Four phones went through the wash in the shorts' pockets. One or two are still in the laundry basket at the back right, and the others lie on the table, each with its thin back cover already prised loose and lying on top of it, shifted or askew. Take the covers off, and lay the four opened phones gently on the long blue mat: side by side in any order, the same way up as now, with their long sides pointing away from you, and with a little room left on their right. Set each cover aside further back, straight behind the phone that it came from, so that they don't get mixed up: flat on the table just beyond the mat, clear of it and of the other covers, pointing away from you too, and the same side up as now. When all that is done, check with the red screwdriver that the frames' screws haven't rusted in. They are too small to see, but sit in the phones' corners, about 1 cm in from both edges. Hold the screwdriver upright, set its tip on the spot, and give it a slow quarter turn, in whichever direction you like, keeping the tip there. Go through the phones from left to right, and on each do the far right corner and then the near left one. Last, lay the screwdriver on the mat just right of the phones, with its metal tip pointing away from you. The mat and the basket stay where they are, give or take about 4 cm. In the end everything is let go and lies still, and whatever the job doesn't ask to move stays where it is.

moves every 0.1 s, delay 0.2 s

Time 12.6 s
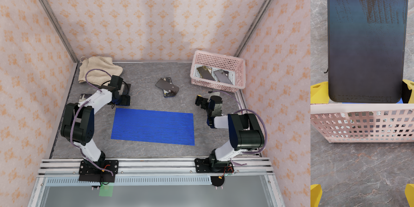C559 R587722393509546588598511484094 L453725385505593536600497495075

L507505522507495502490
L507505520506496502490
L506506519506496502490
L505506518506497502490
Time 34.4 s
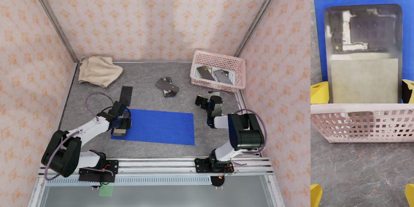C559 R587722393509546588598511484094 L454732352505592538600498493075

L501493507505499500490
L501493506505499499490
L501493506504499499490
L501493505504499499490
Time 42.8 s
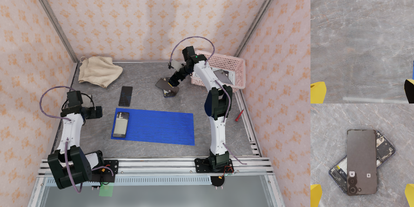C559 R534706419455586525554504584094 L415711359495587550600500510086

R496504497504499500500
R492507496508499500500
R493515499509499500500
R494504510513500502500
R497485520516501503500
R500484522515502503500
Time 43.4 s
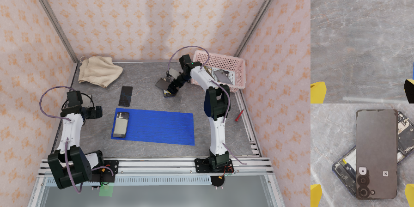C559 R532722413457589516551509585094 L415711359495587550600500510086

R502487519513502502500
R503492515510502502500
R504494513508502502500
R504489514508502502500
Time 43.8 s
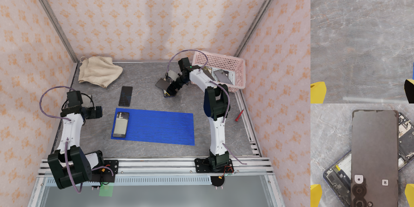C559 R531726415456587520551506586094 L415711359495587550600500510086

R504491513508502501500
R504494512507502501500
R504496510506502501500
R505496511505502501500
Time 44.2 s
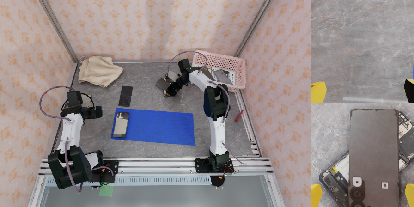C559 R531727415455587522551505586094 L415711359495586550600500510086

R505498511505502501500
R505500511505502501500
R504501510504501501500
R504500509504501501500
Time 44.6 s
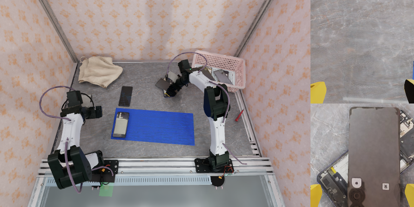C559 R531728416455586522551504586094 L415711359495586550600500510086

R504498509504501501500
R504499509504501501500
R504499508503501501500
R504499508503502501500
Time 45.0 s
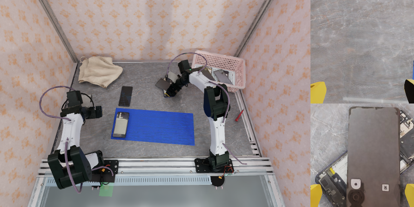C559 R531728416455586523551504586094 L415711359495586550600500510086

R504498508503502501500
R504498508503502501500
R504498508503502501500
R504498508503502501500
R504499508503502501500
R504499507503502501500
R504498506
R504498505
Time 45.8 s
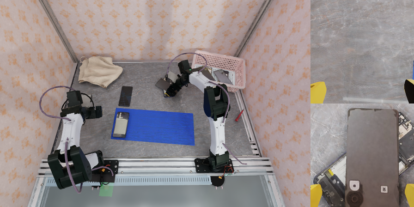C559 R531728416454586524551503586094 L415711359495586550600500510086

R504497505
R504497505
R504497504
R504497504
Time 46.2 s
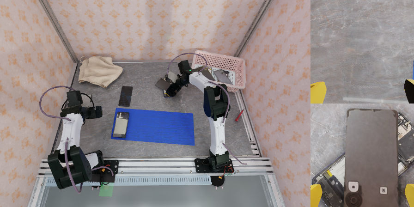C559 R531729417454585525551502586094 L415711359495586550600500510086

R504497504
R504497504
R505497504
R505497504
R504497504
R503497503
R502497503
R502497503
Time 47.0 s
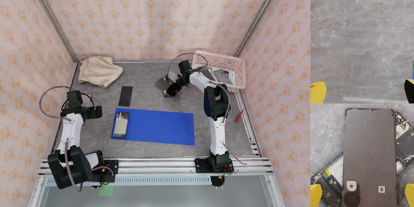C559 R531729417454585525551502586094 L415711359495586550600500510086

R505497504
R507497506501502500500
R507497505
R505497505
R503497504
R502497504
R502497504
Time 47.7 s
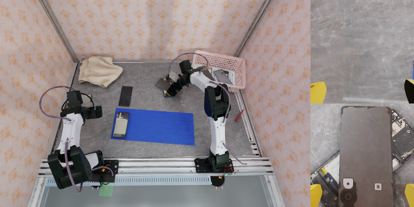C559 R532729418455585526552502585094 L415711359495586550600500510086

R502497503
R502497504
R502497504
R502497504
R502497504
R502497504
R502497504
R502497503
R501497503
R500497503
R500497502
R499497502
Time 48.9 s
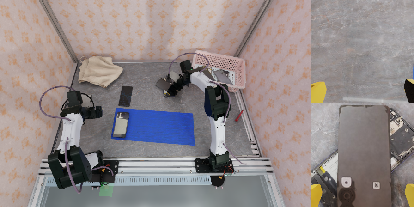C559 R533729418455585526553502585094 L415711359495586550600500510086

R499497502
R500497502
R499497502
R499497502
R499497502
R499497502
R499497502
R499497502
R500500502500501500500
R500504501
R500506500499500499500
R500509499498500499500
R500512499
R501512498497500499500
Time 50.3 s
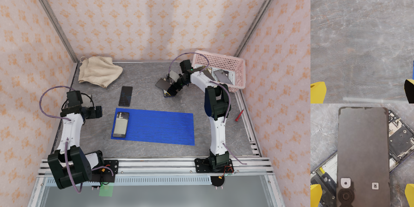C559 R533729418455585526553502585094 L415711359495586550600500510086

R501512498497500499500
R501511498
R501511497497501499500
R501511497497501499500
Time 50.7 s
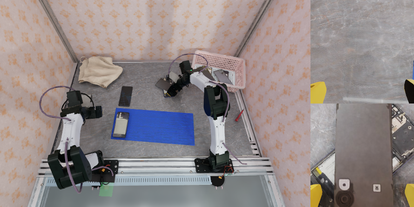C559 R533732418455586524553503585094 L415711359495586550600500510086

R501512497497500499500
R501513497497500499500
R501513497497500499500
R500500500500500500500
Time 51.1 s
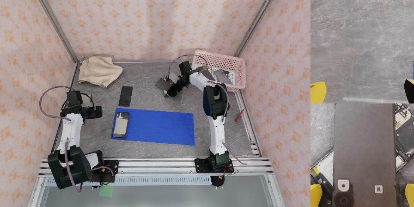C559 R533733418455586523553504585094 L415711359495586550600500510086

hold
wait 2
R500501500500500500462
R500503499499500500462
R501503499499500499480
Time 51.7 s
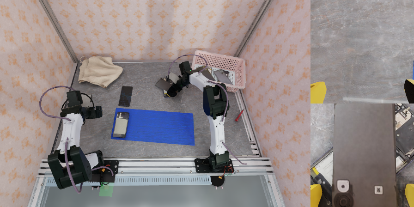C559 R533733418455586523553505585076 L415711359495586550600500510086

R501503499500500499487
R501502500500500499487
R501501500500500499487
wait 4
R501493502502500500490
R500485503503500500490
R499470506506500501490
R498456509509500502490
R495445505508503502490
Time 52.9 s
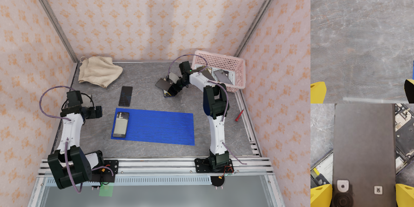C559 R533733418455586524553504585069 L415711359495586550600500510086

R493436501507505501490
R484432495504511501490
R476434490502516501490
R463449483499520502490
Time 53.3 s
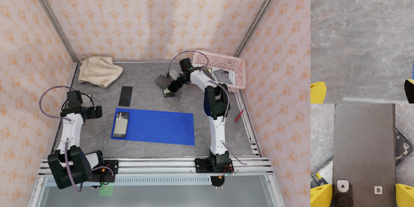C559 R532723422455584530556500583069 L415711359495586550600500510086

R457463480497524502490
R459477480496527501490
R463484483496529500490
R468492486496530500490
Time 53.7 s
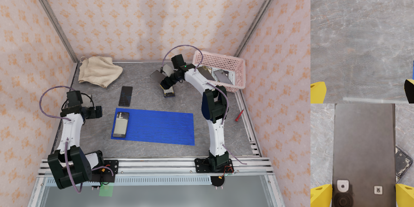C559 R520715417459585534567502574069 L415711359495586550600500510086

R470500488496530499490
R470505486496530499490
R469509483496531499490
R468509479497532499490
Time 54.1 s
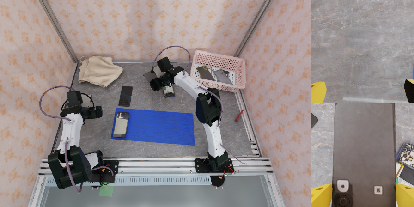C559 R505713412468585541584506554069 L415711359495586550600500510086

R468506478499533499490
R470505478500533500490
R473506477501533500490
R479516479501532500490
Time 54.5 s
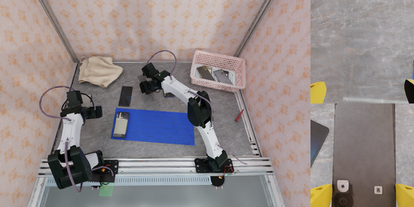C559 R491714405477586545594509532069 L415711359495586550600500510086

R485522483501528499490
R493522488501523498490
R500522493502518497490
R503518496503515497490
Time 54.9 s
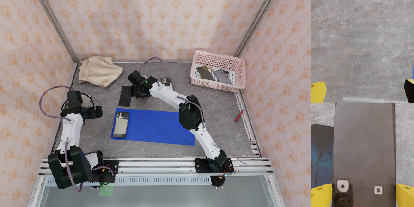C559 R482720398486586549599511509069 L415711359495586550600500510086

R502516497503512497490
R500516496503509497490
R499516496503507497490
R498512497503506498490
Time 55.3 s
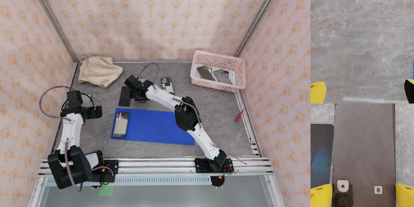C559 R482725397492586550599511498069 L415711359495586550600500510086

R499507498504505498490
R500508498503504497490
R502510498503503496490
R503512497502503496490
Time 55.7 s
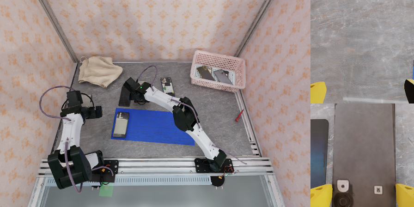C559 R481727397493586550599510496069 L415711359495586550600500510086

R503510497502502496490
R502509496502502496490
R502509496502502496490
R502509496502502496490
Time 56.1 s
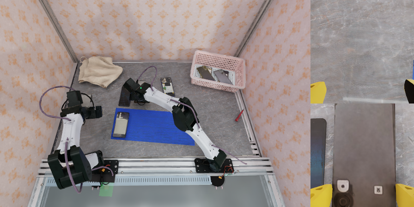C559 R481728396494586550599510495069 L415711359495586550600500510086

R502508497502502496490
R503508497502502496490
R503507497502502496490
R503507497502502496490
R503507497502502496490
R503506497502502496490
R503506497502502496490
R503506497502502496490
R503506497502502496490
R503506497502502496490
R502506497502501497490
R502506497
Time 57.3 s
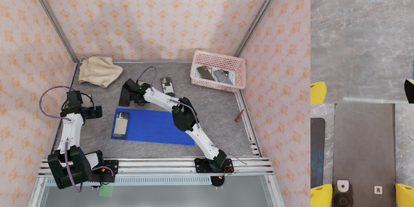C559 R482729396495586551599509494069 L415711359495586550600500510086

R503505498
R502502500
hold
hold
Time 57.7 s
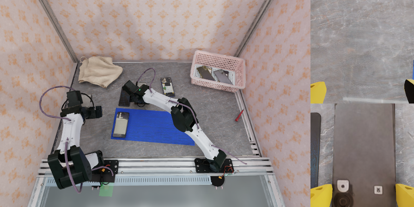C559 R482730395497586551600507494069 L415711359495586550600500510086

hold
R501502501
R501505500500501499490
R501505500
R501506500499500499490
R501508499
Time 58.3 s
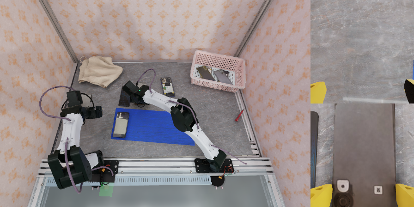C559 R482731395498586552600506493069 L415711359495586550600500510086

R501509499499500498490
R501510499
R501512499498500498490
R501511499
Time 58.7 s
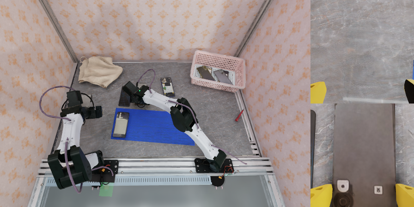C559 R483733395499586551600505493069 L415711359495586550600500510086

R501509499498500498490
R501510499
R502512499
R500500500500500500490
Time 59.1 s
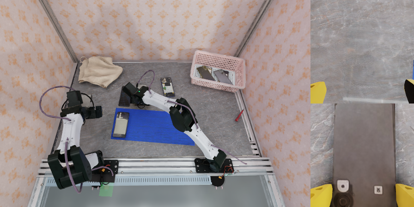C559 R483734395500586551600504493069 L415711359495586550600500510086

hold
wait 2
R500500500500500500514
R500500500500500500511
R500500500500500500508
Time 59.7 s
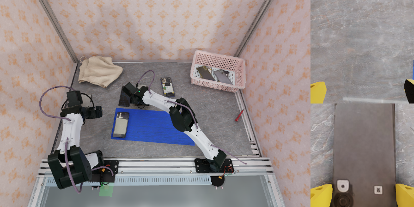C559 R483734395500586551600504493071 L415711359495586550600500510086

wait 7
R499492501501500501500
R497483502502500503500
R495468504503500505500
R493454506505500507500
R497440507506499507500
R502431507506499507500
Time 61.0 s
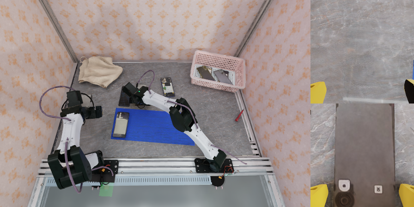C559 R482733396499586552600505493080 L415711359495586550600500510086

R515428509505497504511
R524426513504496502511
R533439518502494501506
R542456524499494499500
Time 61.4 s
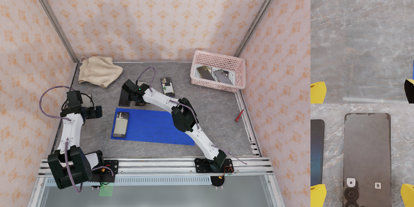C559 R483724396497584554600507494090 L415711359495586550600500510086

R545470525497492499500
R545480523495491498500
R540482520495489499500
R536477521497488501500
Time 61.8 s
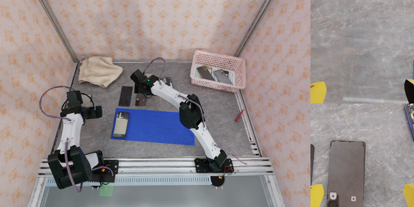C559 R497719406500586552600503495090 L415711359495586550600500510086

R535474521498487502500
R535471522499487503500
R535471523500488503500
R534473523501488503500
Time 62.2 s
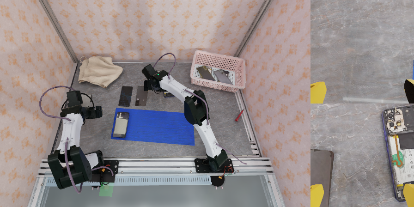C559 R509721413500589546600499501090 L415711359495586550600500510086

R530483520500488503500
R524490517500488503500
R514490512500490504500
R506495509500491504500
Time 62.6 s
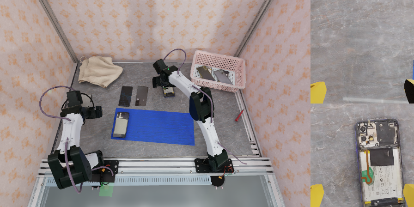C559 R520723419500591542600497506090 L415711359495586550600500510086

R501499507500493504500
R500503506500493504500
R503507506499495504500
R504510506498496503500
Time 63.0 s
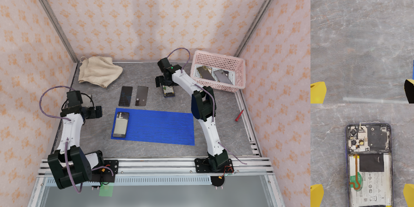C559 R523724421497591541599498511090 L415711359495586550600500510086

R504508506499496503500
R502509506499496503500
R502509505499496504500
R502510506498496504500
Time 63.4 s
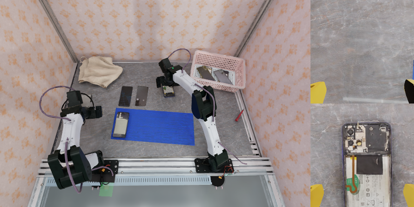C559 R525726421497592540599498512090 L415711359495586550600500510086

R504511506498496504500
R503509506498496503500
R501505505499496503500
R499502504500497503500
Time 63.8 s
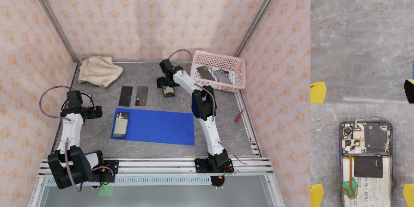C559 R526728422496592539599499513090 L415711359495586550600500510086

R499500504500497504500
R499500504500497504500
R499500503500497503500
R499500503500497503500
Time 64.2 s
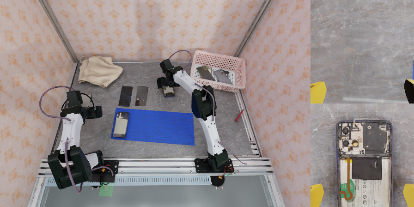C559 R526729422496592539599499513090 L415711359495586550600500510086

R500500503500497503500
R500500503500497503500
R500500503500497503500
R500500503500497503500
R500500503500497503500
R500499503500497503500
R500499502500498502500
R500499502500498502500
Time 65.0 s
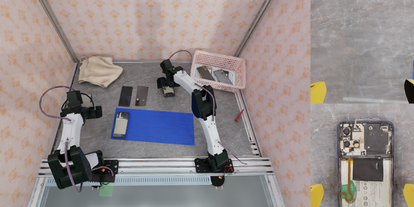C559 R526730422495592539599500514090 L415711359495586550600500510086

R500499502
R500499502
R500499502
R500499502
R500499502
R501499502
R501499502
hold
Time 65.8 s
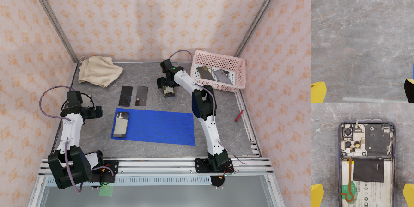C559 R525730423493592539599501515090 L415711359495586550600500510086

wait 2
R500502500
R500505500499499500500
R501506499
R501507500498500500500
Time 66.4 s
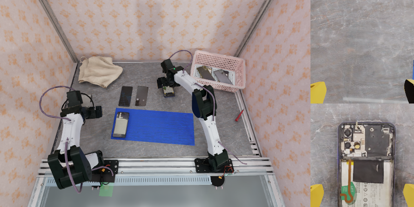C559 R526730423493592538599501516090 L415711359495586550600500510086

R501510499
R501511499497500499500
R501511499
R501510499
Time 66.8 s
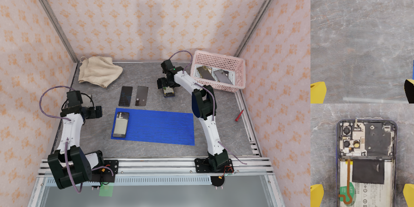C559 R526732423493593537599501516090 L415711359495586550600500510086

R501508499498500499500
R501508499
R501511499497500499500
R501511498
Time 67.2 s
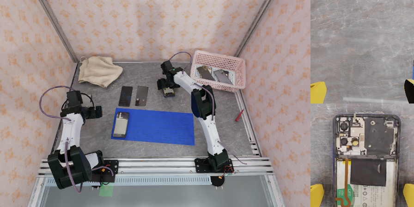C559 R526734422494593536599501516090 L415711359495586550600500510086

R500500500500500500500
hold
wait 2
R500501500500500500466
R500501500500500500466
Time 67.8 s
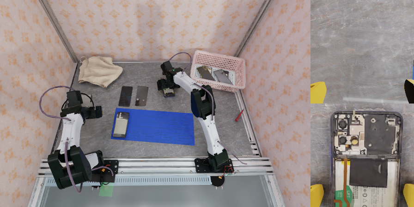C559 R526735422494593535599500516090 L415711359495586550600500510086

R500501500500500500481
R500501499500500500482
R500501499500500500482
R500501499500500500482
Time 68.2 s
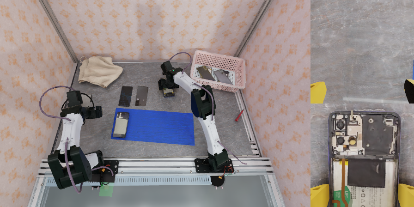C559 R526735422494593536599501516074 L415711359495586550600500510086

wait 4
R499491502501500501490
R498481504503500501490
R497466506506500503490
R495452509508500504490
R494439504509500504490
R493426499509500504490
R493429498509500504490
R489429488508501504490
R484434478506502503490
R475444467504504503490
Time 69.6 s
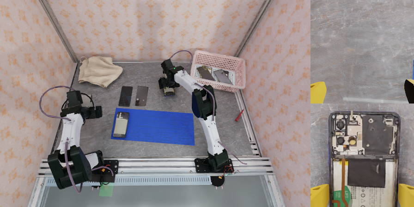C559 R526729421493593536599501516074 L415711359495586550600500510086

R469455460503505502490
R468465458502507502490
R470470461502508502490
R474470464503510502490
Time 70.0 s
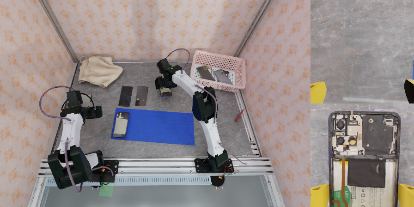C559 R517722411491593535599503517074 L415711359495586550600500510086

R475467465504510502490
R476465465505510502490
R475464464505510502490
R476465463505510502490
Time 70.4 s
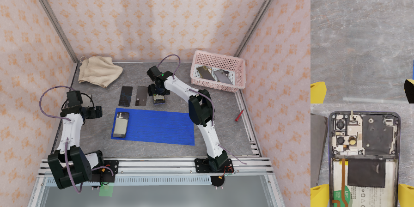C559 R507724400493594532599503512074 L415711359495586550600500510086

R478466463505510502490
R480467461505509502490
R481467461505509503490
R482466461506509503490
